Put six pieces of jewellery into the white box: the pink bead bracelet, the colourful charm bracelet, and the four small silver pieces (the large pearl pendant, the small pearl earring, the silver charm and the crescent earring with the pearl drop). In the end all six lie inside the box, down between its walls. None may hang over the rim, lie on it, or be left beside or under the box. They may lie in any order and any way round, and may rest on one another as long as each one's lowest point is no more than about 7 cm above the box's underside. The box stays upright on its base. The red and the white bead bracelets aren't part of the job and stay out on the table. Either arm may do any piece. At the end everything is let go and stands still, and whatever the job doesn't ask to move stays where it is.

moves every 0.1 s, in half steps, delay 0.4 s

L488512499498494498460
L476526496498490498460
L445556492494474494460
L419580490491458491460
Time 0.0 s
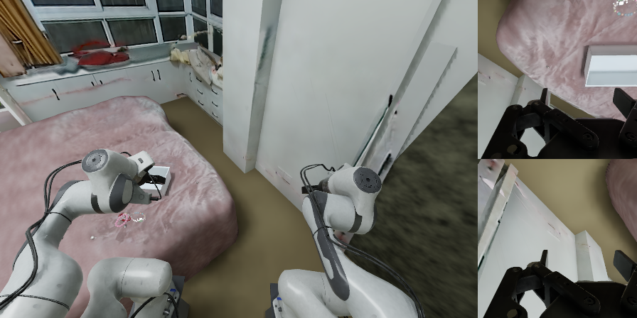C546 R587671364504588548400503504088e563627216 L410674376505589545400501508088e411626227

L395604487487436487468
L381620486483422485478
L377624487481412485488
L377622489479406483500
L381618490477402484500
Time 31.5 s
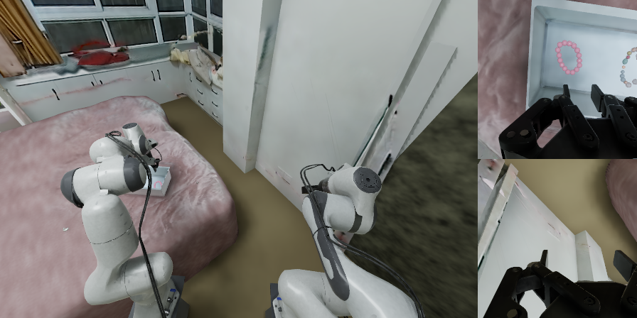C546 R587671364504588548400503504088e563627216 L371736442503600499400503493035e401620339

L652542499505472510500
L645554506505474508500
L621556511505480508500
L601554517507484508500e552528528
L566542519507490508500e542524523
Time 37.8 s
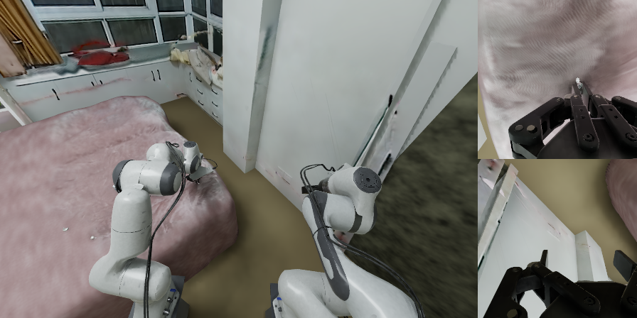C546 R587671364504588548400503504088e563627216 L437763444499600501416500446010e425628348

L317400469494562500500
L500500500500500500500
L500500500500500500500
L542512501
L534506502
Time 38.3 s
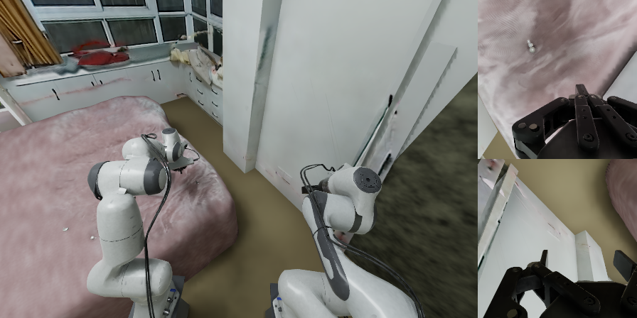C546 R587671364504588548400503504088e563627216 L410742447499600502407500464001e417620341

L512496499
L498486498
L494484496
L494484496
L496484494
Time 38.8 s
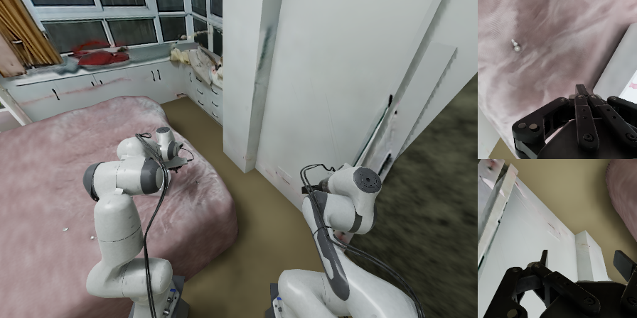C546 R587671364504588548400503504088e563627216 L406743447499600502405500468001e414620341

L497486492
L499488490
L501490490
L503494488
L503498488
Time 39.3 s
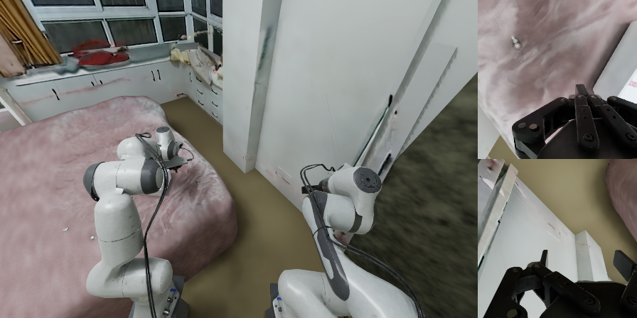C546 R587671364504588548400503504088e563627216 L406742448499600503406500467001e414620341

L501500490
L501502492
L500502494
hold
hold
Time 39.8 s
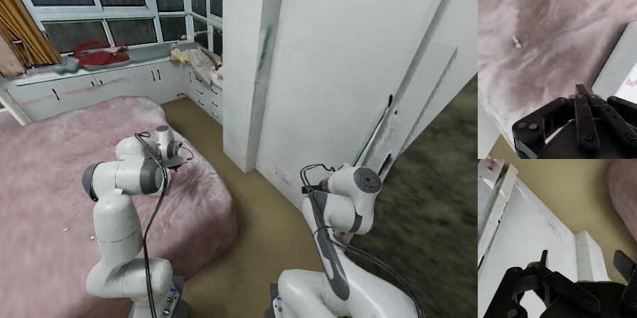C546 R587671364504588548400503504088e563627216 L406740447499600503406500467001e414619340

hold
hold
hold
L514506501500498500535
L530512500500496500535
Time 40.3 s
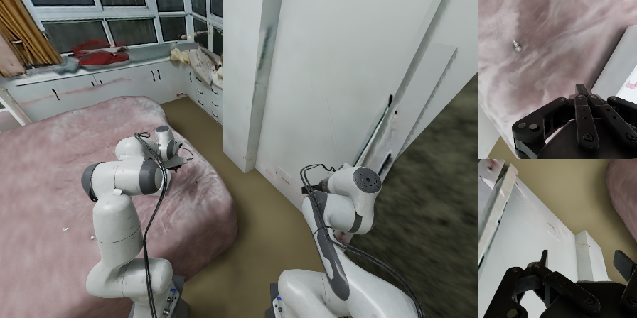C546 R587671364504588548400503504088e563627216 L406741446499600502406500467001e414619340

L566524495498490500532
L596534493498486500523
L620544493498480500513
L632550497498478502500
L617552504500480502500
L599550507502484502500
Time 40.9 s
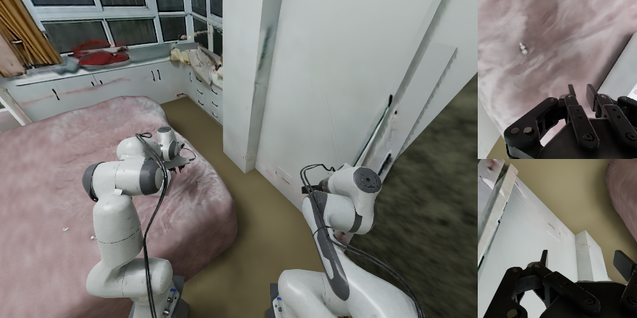C546 R587671364504588548400503504088e563627216 L411742445500600501407501464027e415619340

L567542511502490502500
L543534515504494502500
L519524519
L506518522
L500514522
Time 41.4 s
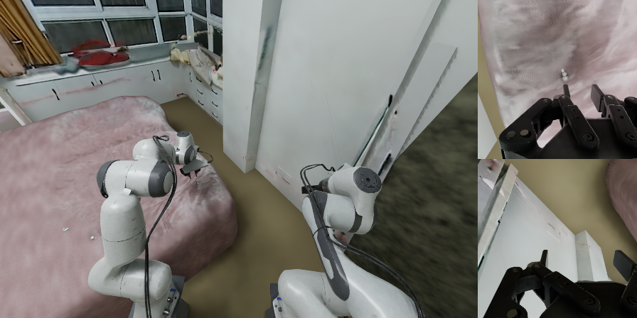C546 R587671364504588548400503504088e563627216 L435748441501600498412500453035e422621341

L499514520
L499514518
L499510514
L499506512
L501500508
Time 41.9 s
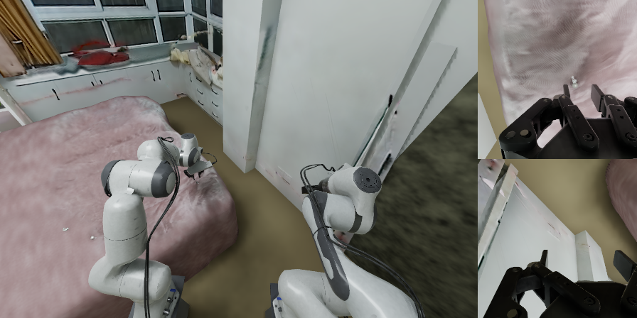C546 R587671364504588548400503504088e563627216 L439750441501600499413500451035e424622342

L500498504
hold
hold
hold
L498498496
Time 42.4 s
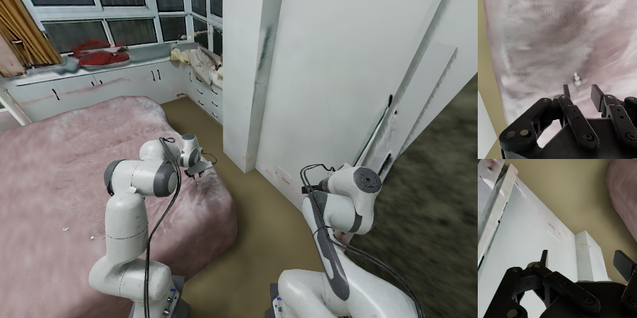C546 R587671364504588548400503504088e563627216 L438752443500600500413500452035e425623344

L500498496
L500498496
L500498496
L500498496
L500498496
L500498496
L500498496
L500498496
L500498496
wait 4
L498518500500492500500
L496536500500484500500
L494556502500478500500
L494574504500476500500
L499572510502484500500
L503564514504490498500
L505548516504494498500
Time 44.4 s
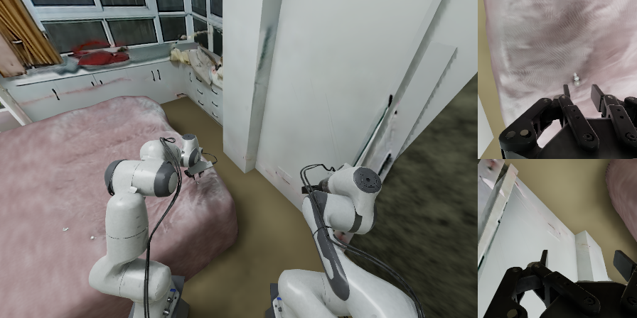C546 R587671364504588548400503504088e563627216 L438753443500600499415499448035e425624344

L507534518506496498500
L507526520506496498500
L507524520506498498500
L507526520506498498500
L505528520
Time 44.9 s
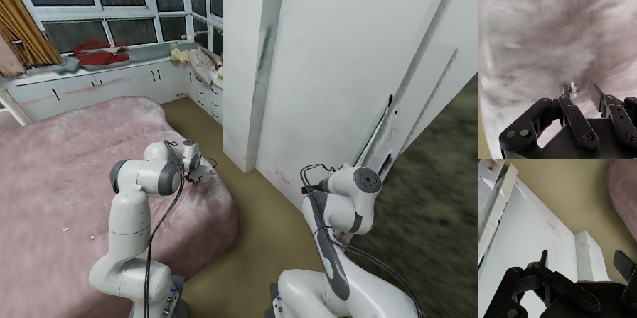C546 R587671364504588548400503504088e563627216 L437762441499600497419497442035e426628348

L505524520
L505522520
L505516520
L505514520
L505514520
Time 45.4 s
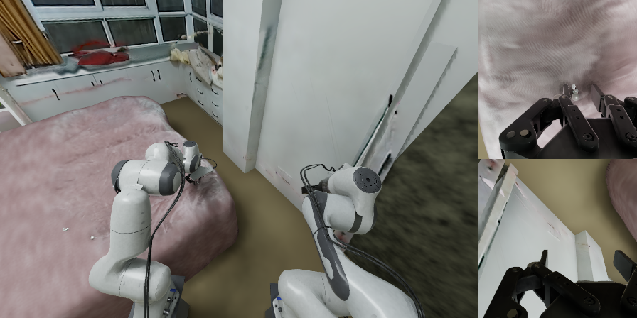C546 R587671364504588548400503504088e563627216 L437764441499600498419498442035e426629348

L505514518
L505514516
L505510510
L505510508
L504508504
